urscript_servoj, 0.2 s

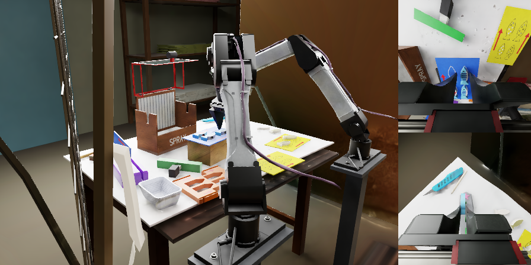R joints 12 129 104 -29 45 46, 546 -298 89, 55 -61 -57, -75 -66 -2, 11. L joints -43 129 122 -67 13 42, 341 -26 110, 4 -35 -94, -100 -6 -2, 33. Camera -345 777 427, 68 -67 -31, -71 -71 -1
servoj([0.2079, 2.2497, 1.8080, -0.5044, 0.7917, 0.8084]) # right
rq_move(222) # right
servoj([-0.7440, 2.2564, 2.1275, -1.1708, 0.2320, 0.7365]) # left
rq_move(158) # left

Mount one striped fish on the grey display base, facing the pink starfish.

servoj([0.1985, 2.2223, 1.7793, -0.4895, 0.7854, 0.7955]) # right
rq_move(255) # right
rq_move(162) # left
